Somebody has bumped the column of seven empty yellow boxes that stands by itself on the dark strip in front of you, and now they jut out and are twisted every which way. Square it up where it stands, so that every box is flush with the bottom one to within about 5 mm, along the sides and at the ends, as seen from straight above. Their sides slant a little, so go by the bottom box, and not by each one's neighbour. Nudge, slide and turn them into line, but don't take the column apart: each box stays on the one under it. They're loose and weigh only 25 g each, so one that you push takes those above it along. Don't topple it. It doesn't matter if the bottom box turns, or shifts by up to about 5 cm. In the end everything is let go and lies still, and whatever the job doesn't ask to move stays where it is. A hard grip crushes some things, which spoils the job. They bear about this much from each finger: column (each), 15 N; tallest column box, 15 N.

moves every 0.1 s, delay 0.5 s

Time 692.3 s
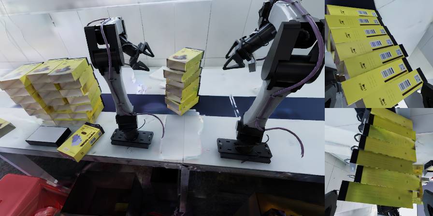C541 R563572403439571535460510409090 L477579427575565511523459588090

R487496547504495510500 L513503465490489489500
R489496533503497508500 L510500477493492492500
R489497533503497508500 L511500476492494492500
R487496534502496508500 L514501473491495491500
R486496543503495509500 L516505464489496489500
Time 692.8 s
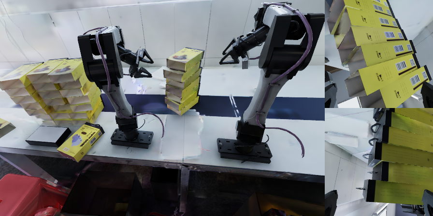C541 R564573421431562537460509409090 L480580412579559517504467594090

R487499533501496508500 L513502472491497492500
R486501531500496509500 L515500474490500491500
R485498533501495509500 L518501471488503491500
R482497541501494510500 L522505464486505490500
R484501528499495508500 L516503475489503492500
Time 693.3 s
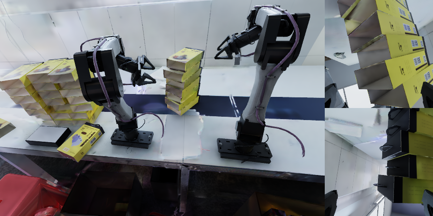C541 R561572437424554536463510408090 L484582399583552520492476597090

R479503524497495510500 L516499482491505493500
R476500524497494511500 L517497488490508494500
R473498529499493511500 L519500488489512495500
R477502522498494509500 L514500492491509496500
R475504508495494509500 L515500497493509497500
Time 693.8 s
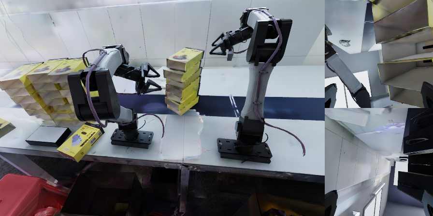C541 R559572452418546534467512406090 L491584386588545512494487599090

R474501500495494508500 L517500500494510497500
R472499498496493507500 L518499501495511497500
R473500499497494506500 L516499503496509497500
R478503500496495505500 L513497503498507498500
R483505497495497504500 L510494504499504498500
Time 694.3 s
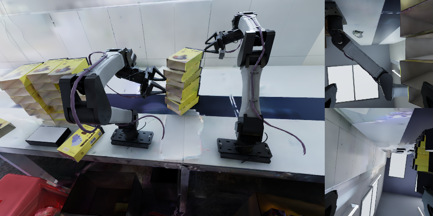C541 R553573462412538530472510404090 L496584381591541498504496600090

R486505495496498503500 L508492506
R487506493496498503500 L507490507
R486497491 L508489508
R486484490504498501500 L508489508
R487480491505498501500 L506491507
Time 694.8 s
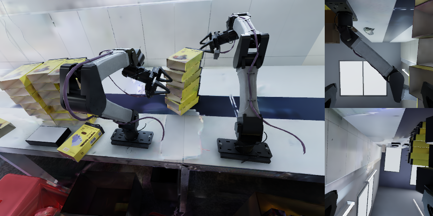C541 R546571462409534524477509403090 L501585381591540485516501599090

R489482493504499501500 L504493505
R491488495 L503494503
R491492495 L503494503
R491491496 L503494503
R491490495 L503494503
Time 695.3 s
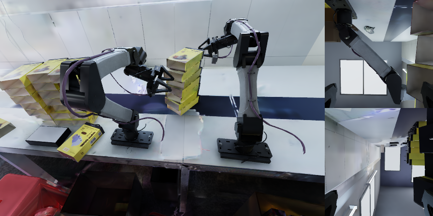C541 R544576460409534522478503403090 L503583383591539484516502599090

R493489495 L503495502
R495492496 L502498500
R499497499
hold
R500504501
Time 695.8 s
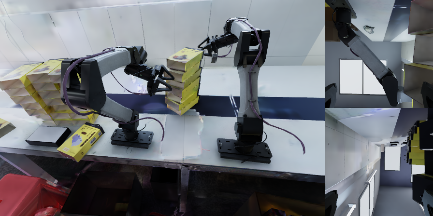C541 R543575460408534522478504403090 L503583384591539484516503599090

R500504501
R500504501
R500503501
R500503501
R500503501
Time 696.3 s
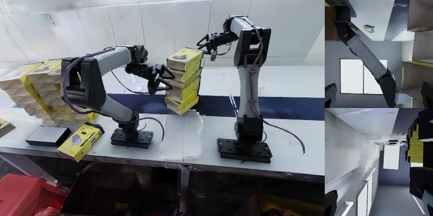C541 R542572458408533522478505403090 L504582384591539484517503599090

R500503501
R500503501
R499503498 L500500500
R497504496 L500500501
R494502493 L501500501
R493493491
R492484489505500499500 L501500502
R492482489506500499500 L501500502
R493485490505500499500 L501500502
R493489491504500499500 L501500502
R493491491504500499500 L501500503
R493492490503501499500 L502501503
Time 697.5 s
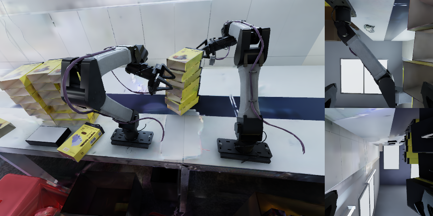C541 R540577457408533520479500402090 L504582384591538483517503599090

R495490493504501499500 L502500503
R497489496504501498500 L503500504
R507489508504501498500 L504500506
R515492517503501498500 L505500508
R516493519503501498500 L496500498
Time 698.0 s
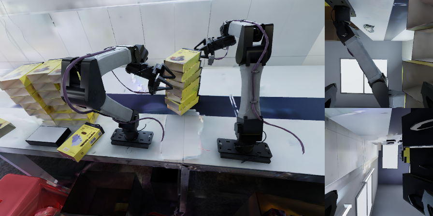C541 R536576452407532520480501402090 L505582384591538484517503599090

R514504514 L487501487
R514520507493502496500 L485505484502499501500
R513527506490503494500 L486511484502499503500
R514538508489503491500 L491521490501500504500
R516548509487504489500 L494528496500500505500
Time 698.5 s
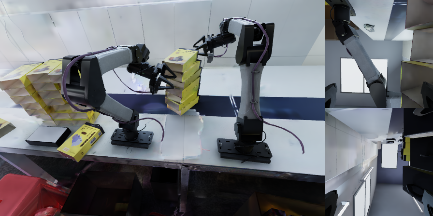C541 R536570455407531521480507402090 L506582385591538483517503598090

R516543508490503490500 L495526501500499505500
R517543507490503490500 L496526504502499505500
R517538507492503490500 L497525506504500506500
R516536507492503490500 L497526506504500506500
R514528505494502492500 L497520505503500505500
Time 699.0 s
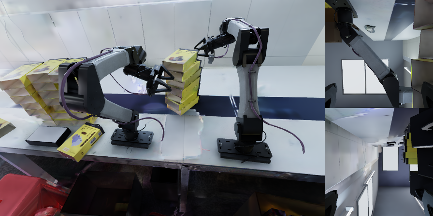C541 R538579458409537518479497402090 L503584380591539484518501598090

R512526502494501491500 L497520505503500505500
R510524499493500491500 L498520504503500506500
R509524498493500491500 L497522503503500506500
R508522497493500492500 L497520503503500506500
R507518494494500494500 L498515504502500505500
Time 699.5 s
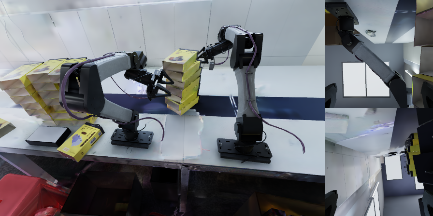C541 R541591460412545516477489403090 L502589381590541484518499598090

R504513493496500495500 L500511505501500505500
R502511492497500496500 L501509506501500504500
R500508491498500496500 L502506506501500504500
R499498492502500496500 L502504508502499503500
R499489495504500496500 L501503507501499503500
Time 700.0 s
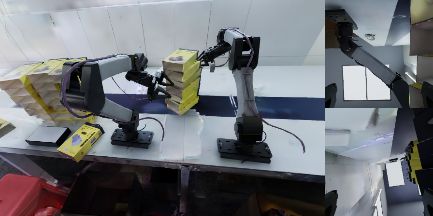C541 R542596460415550513476485404090 L502592382589543485518497598090

R500487497505500496500 L500503506502498503500
R502490499504500496500 L499504505501498504500
R503494498502501496500 L498504503501499504500
R502495498501501496500 L498504503501499503500
R503495497501501496500 L498504503501499503500
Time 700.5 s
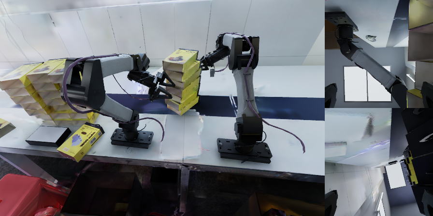C541 R541602457415552510477479405090 L504593384588544484519498598090

R502493498501500497500 L498505502501499503500
R501495498 L498504502
L499502501
hold
hold
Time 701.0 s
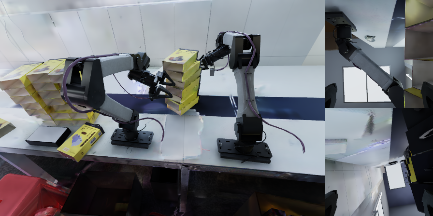C541 R541600457416553511476482405090 L504593384588545484519498598090

hold
hold
hold
hold
hold
